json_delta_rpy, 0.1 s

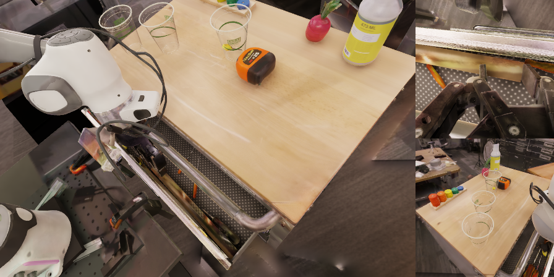R 300 -43 -84, -15 -29 -94, -12 95 -28, 46. Camera 320 -372 451, 20 46 -86, 71 -68 -20

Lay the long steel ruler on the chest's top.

{"arm": {"position": {"x": -0.8, "y": -0.5, "z": -0.1}, "rotation": {"roll": -0.2, "pitch": -0.1, "yaw": -2.3}, "grip": 0.53}}
